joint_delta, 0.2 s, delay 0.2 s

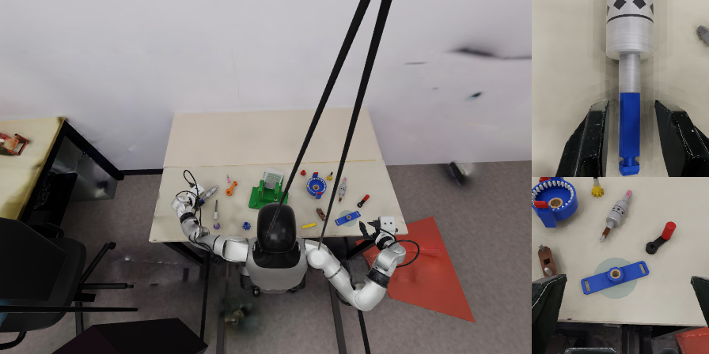R joints 54 -49 -87 -21 55 52 57, 128 -377 211, 81 9 -58, 11 -99 0, 82. L joints -33 65 -10 52 -8 6 -69, 296 369 27, 44 -27 -86, -64 -77 -8, 28. Camera -179 24 1119, 49 2 -87, 1 -100 -1

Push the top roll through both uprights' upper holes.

L434473479605531448488499
